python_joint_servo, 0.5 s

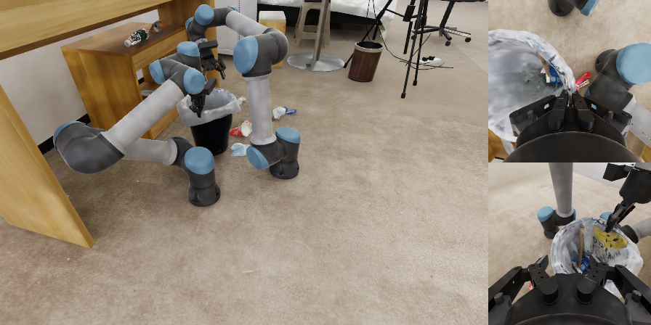R joints 192 -78 70 -40 -88 183, 347 6 385, -66 -11 -74, -15 99 -1, 85. L joints -251 -148 125 -73 -86 60, 184 141 314, 10 -9 -99, -76 64 -13, 7. Camera -853 399 885, 71 -32 -63, -41 -91 0
right.servo_j([3.346, -1.360, 1.228, -0.700, -1.540, 3.192])
right.gripper.move(0.085)
left.servo_j([-4.377, -2.577, 2.175, -1.280, -1.503, 1.043])
left.gripper.move(0.007)

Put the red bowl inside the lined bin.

right.servo_j([3.203, -1.389, 1.289, -0.844, -1.543, 3.213])
left.gripper.move(0.000)
